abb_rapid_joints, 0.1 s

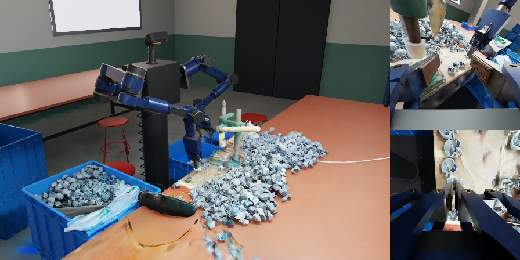R joints -10 53 -97 91 54 -20, 331 -121 64, 0 25 -97, 100 1 1, 4. L joints 72 47 -126 68 51 -123, 262 83 147, 63 -68 -36, -62 -73 29, 53. Camera 1238 -1480 860, -53 78 -34, 83 56 0
T_ROB_R: MoveAbsJ [-9.7,52.5,-97.3,91.5,54.5,-19.6], vmax, fine, tool0;
T_ROB_R: g_MoveTo 3.5;
T_ROB_L: MoveAbsJ [72.5,46.6,-125.9,67.7,51.5,-123.1], vmax, fine, tool0;
T_ROB_L: g_MoveTo 53.1;

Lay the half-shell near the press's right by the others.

T_ROB_R: MoveAbsJ [-13.1,53.2,-96.7,88.9,53.0,-19.4], vmax, fine, tool0;
T_ROB_R: g_MoveTo 0.0;
T_ROB_L: g_MoveTo 54.3;
